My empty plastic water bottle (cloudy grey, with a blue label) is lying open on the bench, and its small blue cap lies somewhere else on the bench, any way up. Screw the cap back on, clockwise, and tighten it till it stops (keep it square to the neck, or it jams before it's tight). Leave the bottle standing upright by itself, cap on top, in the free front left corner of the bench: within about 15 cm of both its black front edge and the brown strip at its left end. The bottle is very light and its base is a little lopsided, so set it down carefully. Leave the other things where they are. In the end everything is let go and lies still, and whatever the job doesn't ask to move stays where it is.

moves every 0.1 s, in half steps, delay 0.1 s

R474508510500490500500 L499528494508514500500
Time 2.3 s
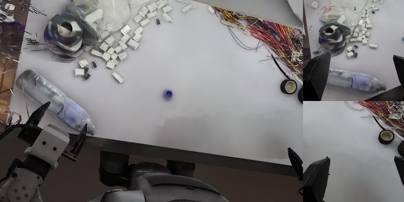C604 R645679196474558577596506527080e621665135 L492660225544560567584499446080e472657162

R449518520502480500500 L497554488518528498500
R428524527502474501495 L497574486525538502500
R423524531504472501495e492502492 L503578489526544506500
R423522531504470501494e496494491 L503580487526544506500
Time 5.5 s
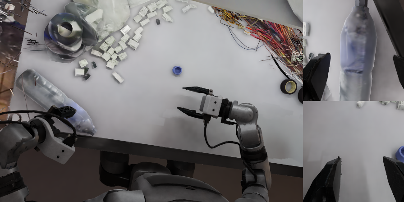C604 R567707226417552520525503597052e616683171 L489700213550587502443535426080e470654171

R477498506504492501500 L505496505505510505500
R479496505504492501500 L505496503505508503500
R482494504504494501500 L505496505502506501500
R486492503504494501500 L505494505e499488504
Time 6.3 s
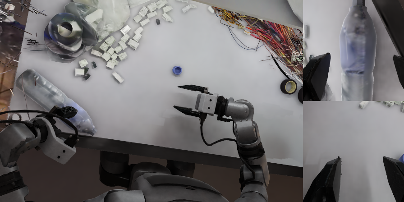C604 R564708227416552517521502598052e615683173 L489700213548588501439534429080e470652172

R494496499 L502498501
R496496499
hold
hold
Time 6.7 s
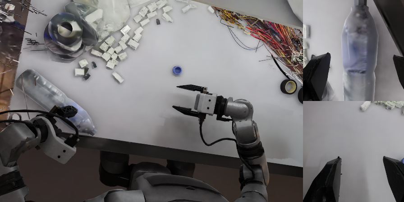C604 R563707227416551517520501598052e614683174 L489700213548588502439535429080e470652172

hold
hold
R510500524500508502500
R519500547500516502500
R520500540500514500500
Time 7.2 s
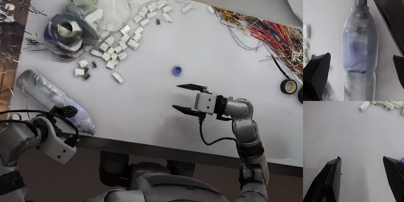C604 R563707228416551518521502598052e614683175 L489700214548588502439535429080e470652172

R522502542500516500500
R522502540500516500500
R525502545500518500500
R517500529502512500500
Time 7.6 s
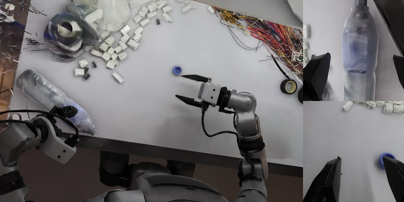C604 R566707235417551524529502596052e613682178 L489700213548588502439535429080e470652172

R514500525502510500500
R514500525502508500500
R514500525502510500500
R514500523501508498500
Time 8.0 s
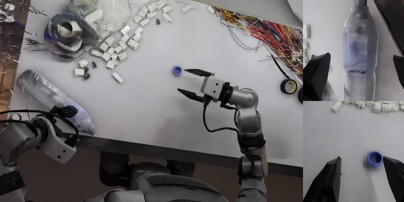C604 R568707239419551528534502594052e613682180 L489700213548588502438535429080e470652172

R513500520501508498500
R513500520500508498500
R512502518500508500500
R513500520502508500500
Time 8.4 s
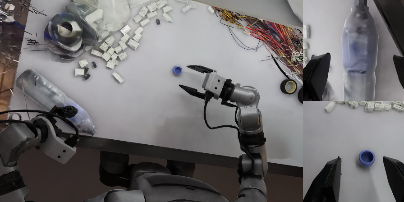C604 R569707242420551531537502593052e612682181 L489700213548588502438535429080e470652172

R510500514
R507498511
R506498507
R506498507
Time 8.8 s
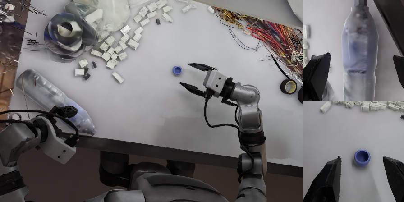C604 R570707243420551533539502592052e612682181 L489700213548588502438535429080e470652172

R505498505
R505498505
R503498505
R503498503
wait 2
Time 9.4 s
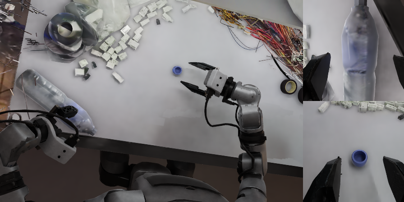C604 R570707244421551534540501592052e612682182 L489700213548588502438535429080e470652172

hold
R498504500 L502504501
R496506501 L503508503496502499500
R494510501 L505512503492502500500
R492510500 L503514503490502500500
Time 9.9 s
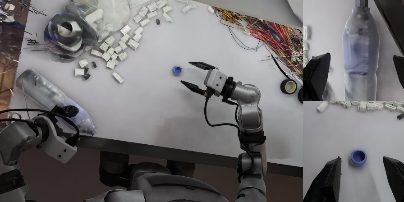C604 R570707244421551534540501591052e612682182 L490700214548588500438535430080e470652173

R490512500 L505514503491500498500
R490510500 L503514505491500498500
R490512500 L505514503491500496500
R490510500 L504514501491500498500
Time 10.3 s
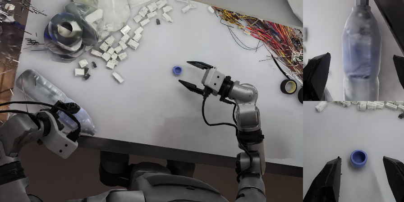C604 R569709245421551535541501591052e611682182 L491702215549587495437532429080e470651177

R490510500 L504516499493500498500
R490510500 L502516500493500498500
R490512500 L500516500494502499500
R490512500 L500516498492502500500
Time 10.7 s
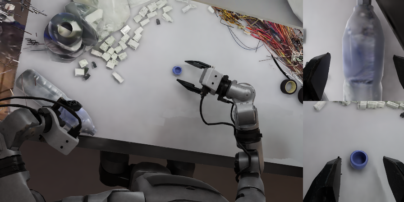C604 R568710245421551535541501591052e610683183 L492705215550586492437530428080e470652180

R492512500 L501516498494500499500
R492510500 L501516498494500499500
R490510500 L501516498494500499500
R490510500 L500518498492502500500
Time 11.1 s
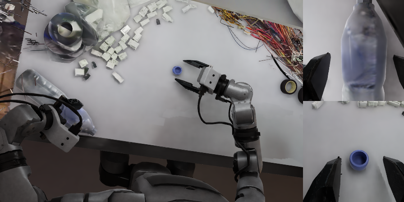C604 R568712246421551535541501591052e609683183 L493707216551585490437529428080e471653182

R489512498 L501518496492502500500
R491512498 L501518496492500500500
R489512498 L501518496492500500500
R490512500 L501516498494500499500
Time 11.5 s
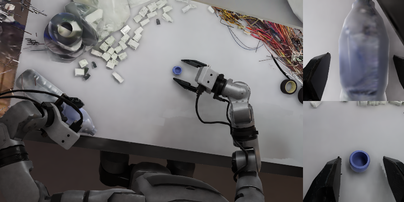C604 R567713246421551535541501591052e608683183 L493709216551585486436527428080e471656184

R492508500 L501512498
R493504498 L499506496
R495502497
R495502497
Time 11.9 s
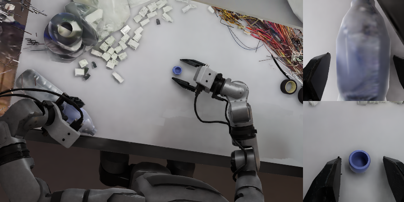C604 R566715246421551535541501591052e607683184 L493711215552584484436526427080e472658185

R495502497
hold
hold
hold
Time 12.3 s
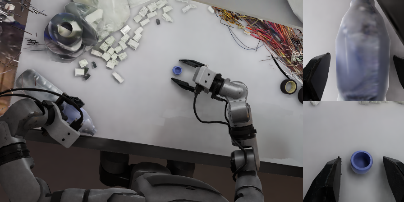C604 R566715246421551534540501592052e607683184 L493711215552584484436525427080e472658185

hold
R500500500500500500460
R500500500500500500460
R500500500500500500462
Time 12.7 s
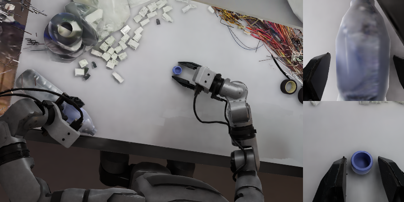C604 R566715246421551534540501592032e607683184 L493711215552584484436525427080e472658185

R500500500500500500476
R500500500500500500476
R500500500500500500476
R509490496494498485490
R518478489489496470490
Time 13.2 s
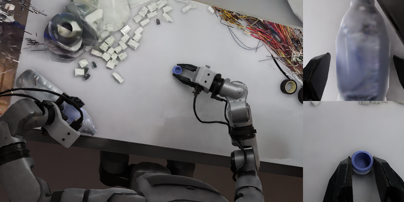C604 R566715246421552534540501592025e608683184 L493711215552584484436525427080e472658185

R525478484486496458490
R526484481484496459490
R528494481483498457490
R533498482483498457490
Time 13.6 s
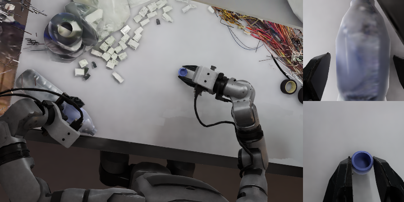C604 R569711244433569527537499593025e611679187 L493711215552584484436525427080e472658185

R533500482483498457490
R535502481483498457490
R535504483483500457490
R537506483483500457490
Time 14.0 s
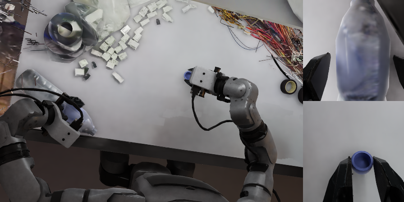C604 R573710241452586519533498594025e613673193 L493711215552584484436525427080e472658185

R539506482483500457490
R541506484485500454490
R541506484485500454490
R540506486485502454490
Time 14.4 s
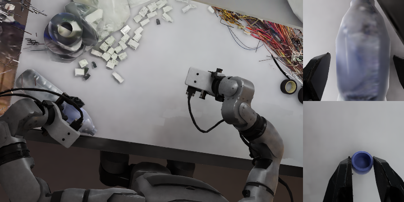C604 R578710239475596509529498596025e612666199 L493711215552584484436525427080e472658185

R542508486485502456490
R540508486485502456490
R540510486487502456490
R538508487487502456490
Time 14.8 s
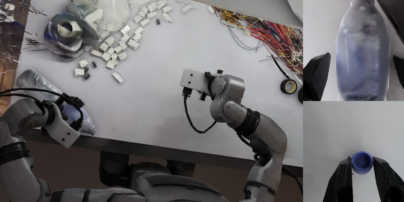C604 R583711235504600499525500597025e607659205 L493711215552584484436525427080e472658185

R538508489488502458490e465464527
R537508491491502461490e466466522
R533508490491504469490
R527510492492504475490
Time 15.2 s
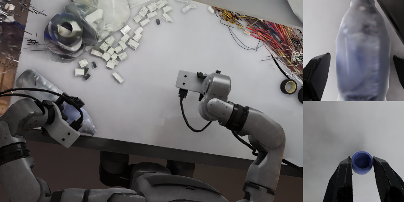C604 R587712233524597494523501597025e602654209 L493711215552584484436525427080e472658185

R524506498495504481490
R520506499497504480490
R520504499498504482490
R518504500498504482490
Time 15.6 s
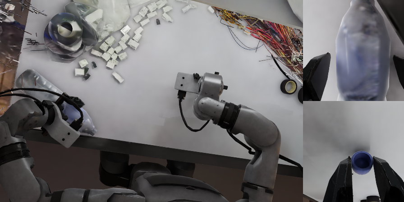C604 R590714232537592489522503598025e598654210 L493711215552584484436525427080e472658185

R517500504499504488490e485490506
R512498505502504493490e489488505
R510496506
R505498505
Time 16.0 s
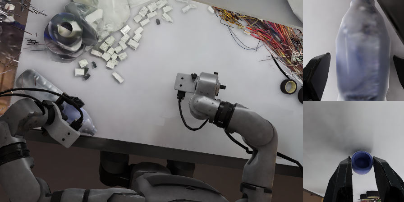C604 R592714231541591488522503597025e596653211 L493711215552584484436525427080e472658185

R506496507
R506496507
R506496507
R503496505
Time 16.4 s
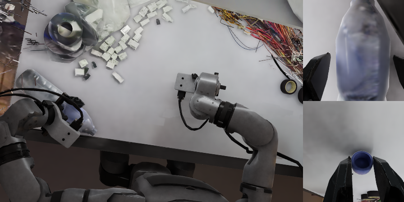C604 R592714231541590488523502597025e596653211 L493711215552584484436525427080e472658185

R503498503
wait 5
R498500500498500500518
R498500500498500500518
R498500500500500500516
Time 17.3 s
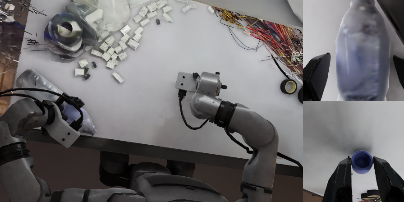C604 R592714232541590489524501597033e596653211 L493711215552584484436525427080e472658185

hold
hold
hold
hold
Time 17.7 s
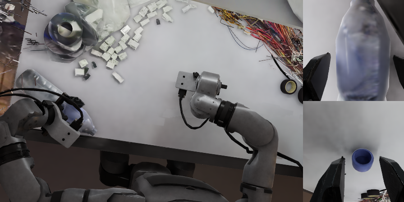C604 R592714232541590489524501597042e597653211 L493711215552584484436525427080e472658185

R500494498503500514500
R500486498507500527500
R498486499509500539500
R489492498508498543500
R484494500509496545500
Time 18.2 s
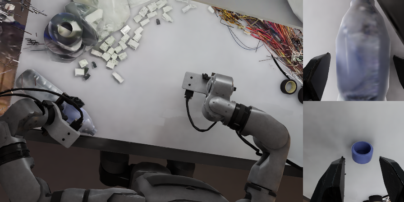C604 R594712232528596492526501597042e605652208 L493711215552584484436525427080e472658185

R484494502511496545500
R484492504513498544500
R485492506513498544500
R485492508513498544500
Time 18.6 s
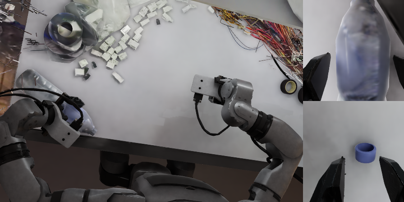C604 R593712231504600496526503597042e615654201 L493711215552584484436525427080e472658185

R485492508513496544500
R485490508515496546500
R487490507515498546500
R488490509515498546500
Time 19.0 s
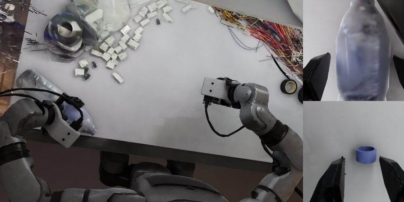C604 R593713231480598502525503597042e623657193 L493711215552584484436525427080e472658185

R488490511515498546500
R492490510515500544500
R492488510515500544500
R494490510515500544500
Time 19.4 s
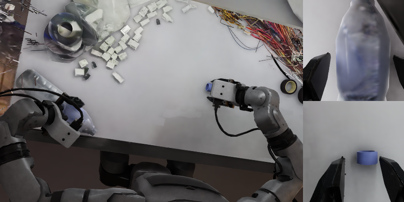C604 R592714231456590508523503597042e626660185 L493711215552584484436525427080e472658185

R496490509515500546500
R498492507515502546500
R495492505513500546500
R495494505513500544500
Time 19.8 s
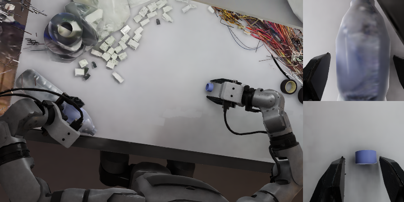C604 R591714231434573514523503597042e626665181 L493711215552584484436525427080e472658185

R498496507514502542500
R501496504511502530500
R503494503506502517500
R502492501504502507500
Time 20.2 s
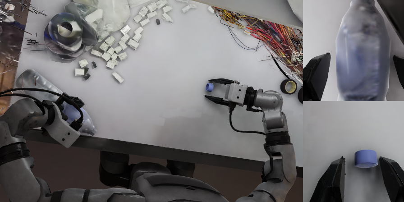C604 R591715232422561517523502597042e624670180 L493711215552584484436525427080e472658185

R500492500
R498492500
R498492500
R500494500
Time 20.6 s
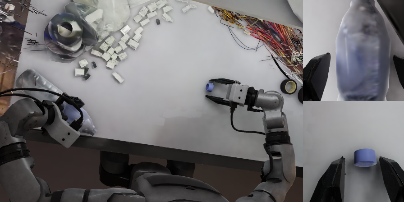C604 R591715232421559518523501597042e624670180 L493711215552584484436525427080e472658185

hold
hold
hold
hold
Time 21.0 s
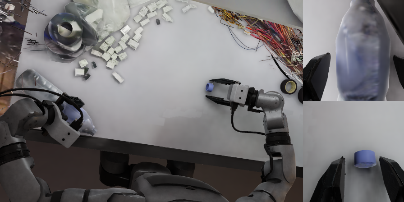C604 R591714232421558518523501597042e624670180 L493711215552584484436525427080e472658185

R500500500500500500460
R500500500500500500460
R500500500500500500472
R500500500498500500476
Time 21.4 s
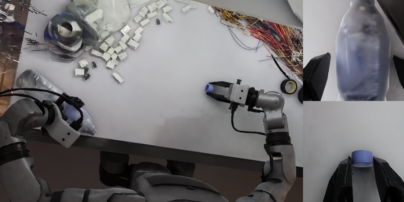C604 R591714232421558518523501597025e624670180 L493711215552584484436525427080e472658185

R500500500500500500476
R500500500500500500476
R505488495499494486490
R508476490500486473490
R509478486499482461490
R505488485498480459490
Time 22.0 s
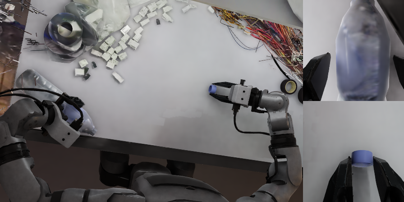C604 R592711231426565515519499598025e626666179 L493711215552584484436525427080e472658185

R508496484498480459490
R510500483498480459490
R512504483498482459490
R513504485500482457490
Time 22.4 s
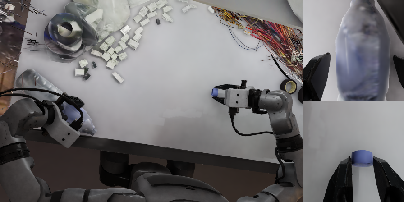C604 R594709229441581507507496600025e629660180 L493711215552584484436525427080e472658185

R515506484500482457490
R515508486500482457490
R517512484500482457490
R519512485500482457490
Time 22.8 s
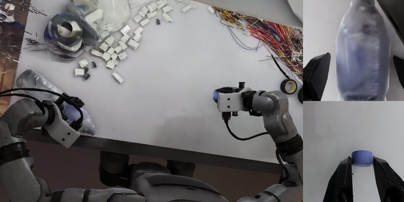C604 R595709226464593502493496600025e629656183 L493711215552584484436525427080e472658185

R519514485500482457490
R518512488500482459490
R513510493501488469490
R511512495500490475490
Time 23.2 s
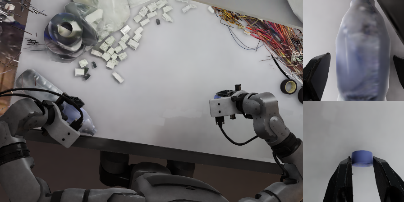C604 R597711224483599499483498599025e628654185 L493711215552584484436525427080e472658185

R509512496501492479490
R507514496501490479490
R510514498501490477490
R506510501502492483490
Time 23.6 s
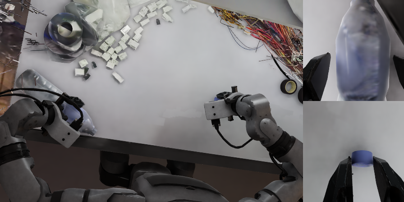C604 R598713222495600498478501598025e627655187 L493711215552584484436525427080e472658185

R505504503502496491490
R503500503
R503500505
R503500505
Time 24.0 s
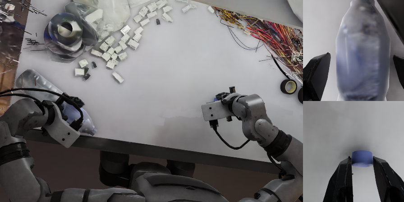C604 R599714222499600497476502597025e626655188 L493711215552584484436525427080e472658185

R503500505
R503500505
hold
hold
hold
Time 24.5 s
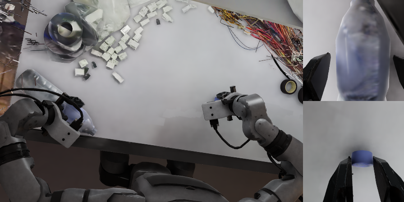C604 R599714222500600498476502597025e626655188 L493711215552584484436525427080e472658185

R498500500500500500518
R498500500500500500518
R498498500500500500516
R500498500
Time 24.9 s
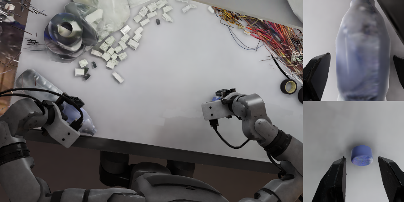C604 R599714223500600498476502597040e626655188 L493711215552584484436525427080e472658185

hold
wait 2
R498504499
R495510497
R495514497
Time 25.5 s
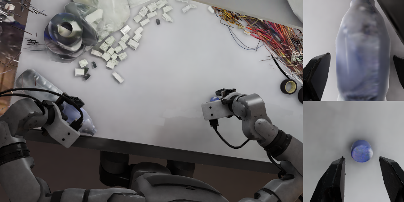C604 R599714222500600498476502597042e626655188 L493711215552584484436525427080e472658185

R495512497
R498508499
R500504500
R502504500
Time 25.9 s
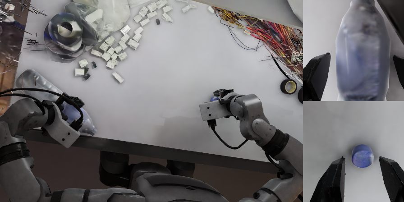C604 R598715222500600498475502597042e626656189 L493711215552584484436525427080e472658185

hold
hold
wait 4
R494502499
R489502498
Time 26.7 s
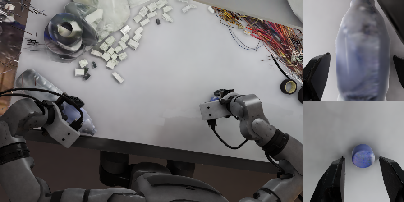C604 R598715222500600498476502597042e626656189 L493711215552584484436525427080e472658185

R491502498 L500502500500500500460
L500500500500500500460
L500500500500500500460
L500500500500502500460
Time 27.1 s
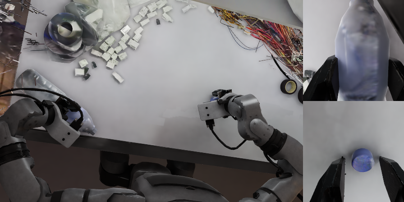C604 R597716222500600498476502597042e625657189 L493711216552584484436526427048e472658185

L500500500500500502460
L500500500500500500460
L500500500500500500460
R500500500500500500460
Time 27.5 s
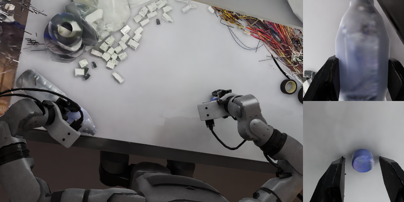C604 R597716222500600498476502597042e625657189 L493711216552584484436526427048e472658185

R500500500500500500460
R500500502500500500472
R500498502500500500477
R500500502500500500477
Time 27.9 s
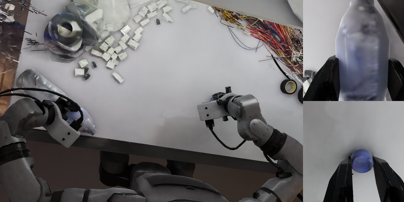C604 R597716222500600498476502597025e626656189 L493711215552584484436525428048e471657184

R502500500500500500477
R501472512512490499490 L516480498504500491490
R500446525525480500490 L532458496508500482490
R499446529533472500490 L547440499514500474490
R494464526535468502490 L556432509520500471490
R493478520535468502490 L565440515520500471490
